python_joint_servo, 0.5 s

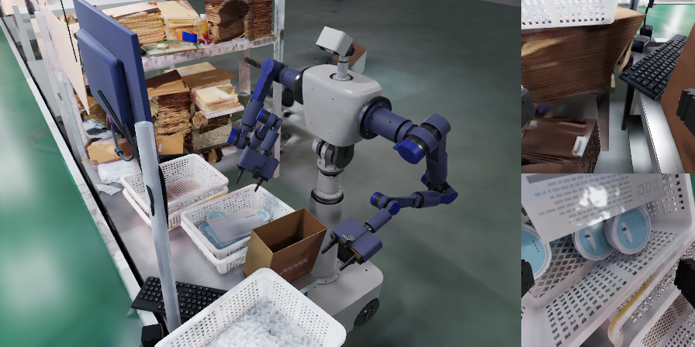R joints -59 95 36 -119 -6 120 -14, 400 -77 240, 56 2 -83, 75 -43 50, 82. L joints 118 93 -77 -130 21 34 -13, 374 421 227, 94 -2 -35, -2 -100 0, 82. Camera 1080 1033 1188, -46 -68 -56, -83 56 0
right.servo_j([-1.036, 1.650, 0.637, -2.078, -0.096, 2.091, -0.245])
right.gripper.move(0.082)
left.servo_j([2.061, 1.619, -1.341, -2.271, 0.367, 0.596, -0.227])
left.gripper.move(0.082)

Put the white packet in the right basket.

right.servo_j([-0.988, 1.921, 0.296, -1.716, -0.260, 2.083, -0.299])
right.gripper.move(0.081)
left.servo_j([2.062, 1.625, -1.337, -2.274, 0.372, 0.597, -0.226])
